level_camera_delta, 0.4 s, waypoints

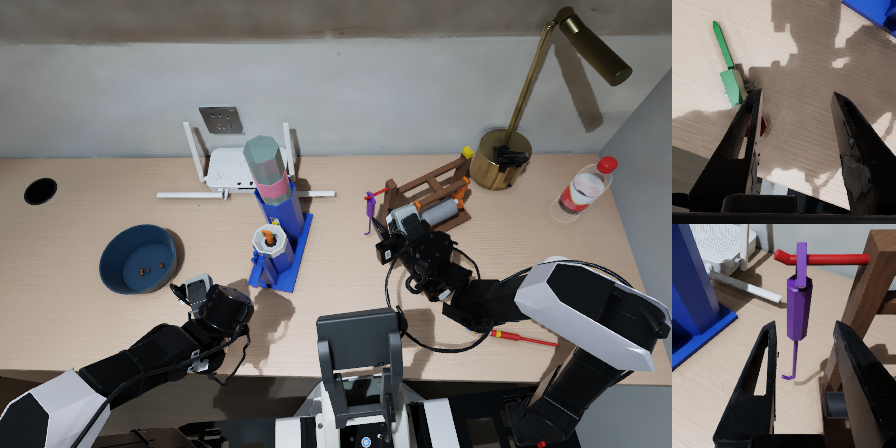R 58 675 367, -46 24 86, 88 0 47, 29. L -253 746 198, -18 84 51, 95 1 32, 35. Camera 851, -4 88 46, 100 5 0

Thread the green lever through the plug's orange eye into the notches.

R500500500500500500499 L467541469504460502499
